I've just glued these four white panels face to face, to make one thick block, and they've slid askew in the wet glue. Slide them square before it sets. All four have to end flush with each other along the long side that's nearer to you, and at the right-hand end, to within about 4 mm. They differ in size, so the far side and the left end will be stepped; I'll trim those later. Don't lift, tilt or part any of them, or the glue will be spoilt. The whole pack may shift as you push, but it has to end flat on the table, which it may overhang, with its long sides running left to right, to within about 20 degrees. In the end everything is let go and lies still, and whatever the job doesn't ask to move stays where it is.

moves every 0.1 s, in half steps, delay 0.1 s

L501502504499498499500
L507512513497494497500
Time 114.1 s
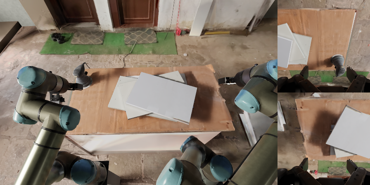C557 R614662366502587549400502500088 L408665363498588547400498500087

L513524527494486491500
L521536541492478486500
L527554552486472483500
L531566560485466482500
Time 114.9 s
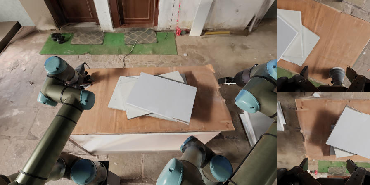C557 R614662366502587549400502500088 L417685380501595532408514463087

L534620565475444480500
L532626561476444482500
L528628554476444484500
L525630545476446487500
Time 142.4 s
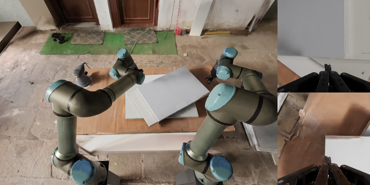C557 R630736425496600504412498452000 L497740434532595504416530455000

R447496637492500497500
R434502636492500497500
R423508630493500496500
R412516621492500494500
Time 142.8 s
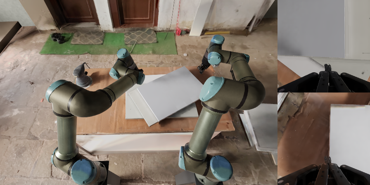C557 R619735450497600499412497452000 L497740434532595504416530455000

R403522610492500494500
R399526597492500494500
R399528583494500494500
R402530566494500494500
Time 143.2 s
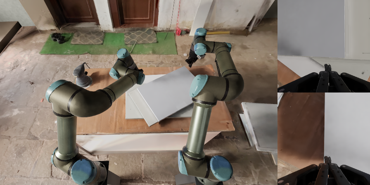C557 R601739470501600494412498452000 L497740434532595504416530455000

R408530552496500496500
R418528539496500496500
R432524528
R450520518497500497500
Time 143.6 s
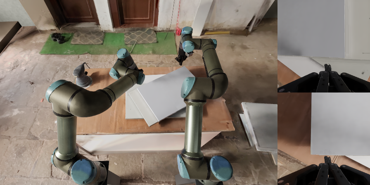C557 R585744480504600492412499452000 L497740434532595504416530455000

R470512510
R487506504
hold
hold
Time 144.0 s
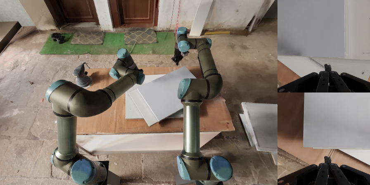C557 R579746482504600491412500452000 L497740434532595504416530455000

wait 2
L509500489501498501500
L531502463503498503500
L563504424504498504500
L588506384506500509500
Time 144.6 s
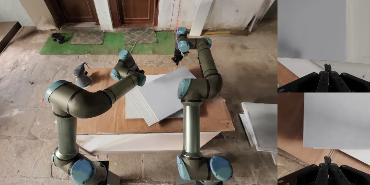C557 R579746482505599491412500452000 L501740430531595506416530454000

L601506349508498509500
L601506324511498509500
L590508304513496504500
L573510295516496501500
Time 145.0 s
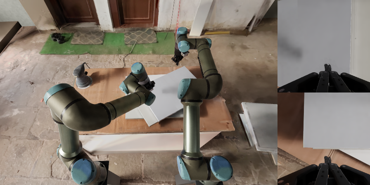C557 R579746482505599491412500452000 L519741402526596512415528455000

L550512295516494499500
L528512306516496496500
L508512326514496492500
L495512350513496490500
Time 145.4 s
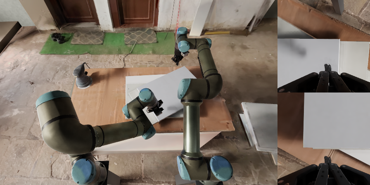C557 R579746482505599491412500452000 L528743366527594522417534455000

L486512381510496490500
L485510414507498493500
L486508449503498494500
L493504479
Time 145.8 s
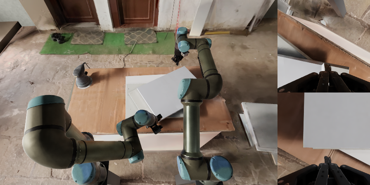C557 R579746482505599491412500452000 L526745345531591528420541456000

L496502496
hold
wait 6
R500510500 L500512500
R500520500 L500522500
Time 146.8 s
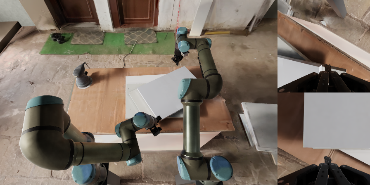C557 R579746482505599491412500452000 L525745343532590528421542456000

R500530500 L500530500
R500534500 L499532499
R501534499 L499534499501502501500
R501534499 L499534499
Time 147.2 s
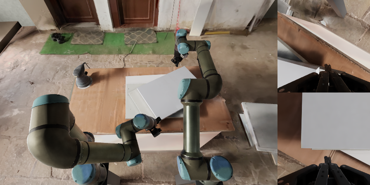C557 R579751482505599491412500452000 L525750343532590528421542456000

R501534499 L500532500
R501530501 L500530500
R501526499 L497526503
R504524496 L496524504
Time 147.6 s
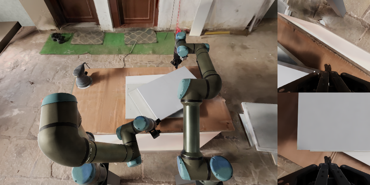C557 R579756482505599491412500452000 L525756343532590528420542457000

R509516489 L493516510
R511504486 L490510516
R517492483501502499500 L487502516500502500500
R523494480501506499500 L483500511500506500500
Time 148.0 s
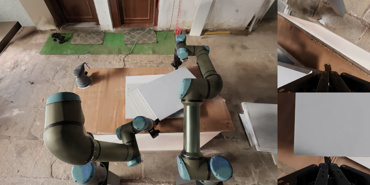C557 R581760479505599490412499452000 L523758345532590528420542457000

R527494482501510499500 L482500507500510500500
R530496479499510499500 L480500508500510500500
R528496480500510500500 L480500508501508499500
R528494477500510500500 L480498508500508500500
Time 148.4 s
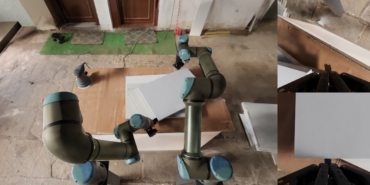C557 R585760476505599491410500457000 L520759346534590526418542461000

R528494477500510500500 L480498508500508500500
R524496482500508500500 L483498508500508500500
R524496479500508500500 L483498508501508499500
R524496479500510500500 L483498508500510500500
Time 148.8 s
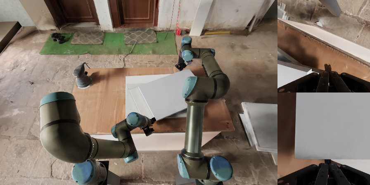C557 R590760473504599490408500462000 L517758347535590524416542466000

R526496475499510499500 L480500508500510500500
R526496477500510500500 L480500508500510500500
R527496476500510500500 L480498508501508499500
R527496476500512500500 L482498510500510500500
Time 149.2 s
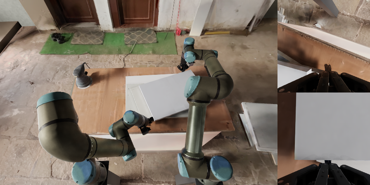C557 R594759469504599490405500468000 L514759348537590522414542471000

R524496476500510500500 L482498510501510501500
R521496479500508500500 L483500508501508501500
R521496479500508500500 L486498508500508500500
R521496476500510500500 L483498508500508500500
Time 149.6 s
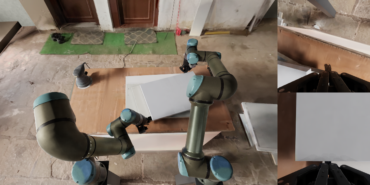C557 R598759465503599490404500473000 L511759349538590520412542477000

R524496473500512500500 L483498511500510500500
R523496472500510500500 L483498511501508499500
R521496473500510500500 L482500513500510500500
R521496473500510500500 L483500511500510500500
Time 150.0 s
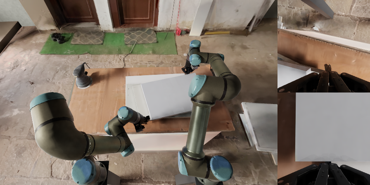C557 R602759461502599490402500480000 L508758351539590517411542482000

R521496473500510500500 L480500511500510500500
R520496477500510500500 L484500510500508500500
R518496476500510500500 L484500510500508500500
R517498475500510500500 L486500511501508501500
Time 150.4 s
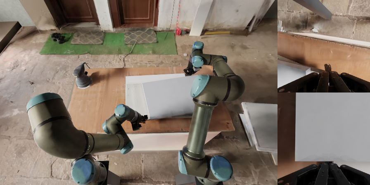C557 R606759457502599490401500486000 L505758352540590515410542488000

R520498469499510501500 L483500514500508500500
R518496473499508501500 L484500513500508500500
R517496475500508500500 L486500511500508500500
R516496476500508500500 L489500511501508501500
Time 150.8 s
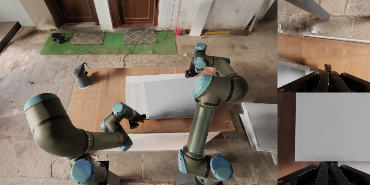C557 R609759452501599489400500491000 L502758354541590513410542493000

R514498477500508500500 L489500511500508500500
R511498480500506500500 L490498510500506500500
R509498483500506500500 L491498508
R509496483500506500500 L493498510501504501500
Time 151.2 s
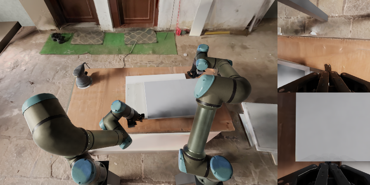C557 R611759449500599490400500496000 L500758355541590511409542497000

R506496489 L496498507
R503498492 L497498506
R500490506 L501490496
R500480511 L500482489
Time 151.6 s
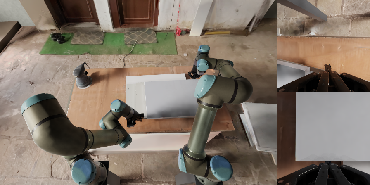C557 R612759447500599490400500498000 L499758356541591510409541499000

R499448516 L501450484
R497426511 L499426487
R499410510 L503408492
R499408510 L501412493
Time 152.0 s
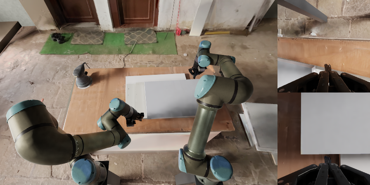C557 R612750449500599489400500498000 L499749353541591510409541498000

R500442506 L503444497
R500472503 L501476499
R500496500
R499496501
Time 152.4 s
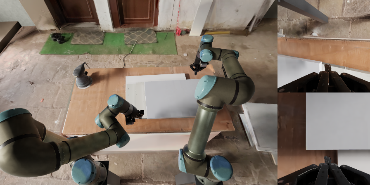C557 R612741450500599489400500498000 L499740353541591510409541499000

R499496501
R500496500
R500496500
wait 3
R501500499500502500500
R509500492500510500500
R520500480500524500500
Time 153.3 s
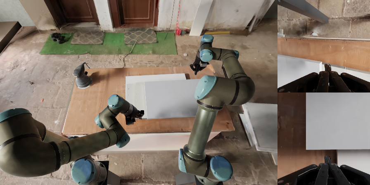C557 R612741450500599490400500499000 L499740353541591510409541498000

R530500468501536499500
R536500459501546499500
R541502451501554499500
R545502444501564499500
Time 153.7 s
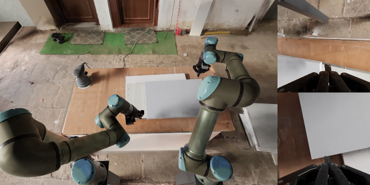C557 R618741444498600490403501522000 L499740353541591510409541499000

R547504437503568500500
R546504429503572500500
R544508425503574500500
R540508424500576500500
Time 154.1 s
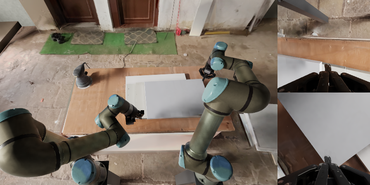C557 R626742432495600493421500562000 L499740353541591510409542499000

R536510422500574500500
R530510425500572500500
R526510429500566500500
R520510435500560503500
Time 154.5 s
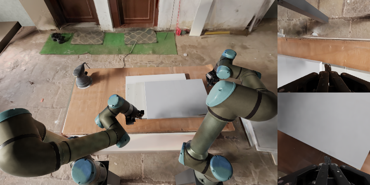C557 R632743418493600497458500591000 L499740353541591510409542499000

R516510442500552503500
R511508452499544501500
R509506463500534500500
R506504477500520500500
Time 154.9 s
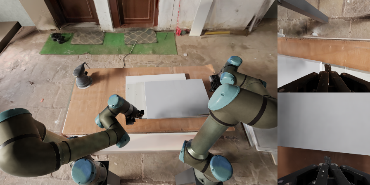C557 R635745408491600499489500599000 L499740353541591510409542499000

R501502490500508500500
hold
hold
hold
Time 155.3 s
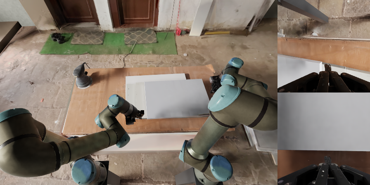C557 R635745406491600500495500600000 L499740353541591510409542499000

hold
R500512500
R500522500
R500532500
R500534500
R500536500
R500536497
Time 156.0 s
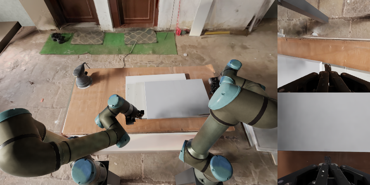C557 R636750406491600500495500600000 L499740353541591510409542499000

R500534497
R500534497
R500534500
R500528500
